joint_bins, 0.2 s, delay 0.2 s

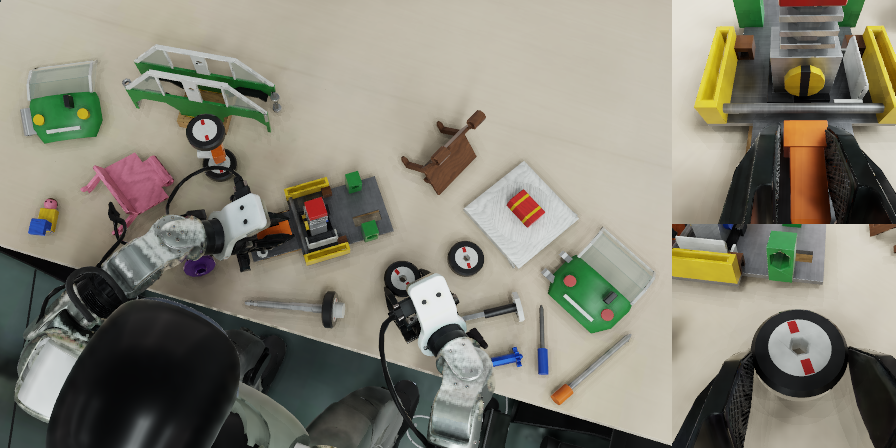R joints 1 -38 -5 -21 17 31 46, 269 -147 35, 58 63 -51, 74 -67 1, 51. L joints -15 34 -18 -23 -18 43 -27, 286 42 28, 54 -68 -50, -78 -62 -1, 22. Camera 55 -128 928, 28 11 -95, 36 -93 0

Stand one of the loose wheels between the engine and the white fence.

125 121 136 132 118 109 133 32 128 128 128 128 128 128 128 0
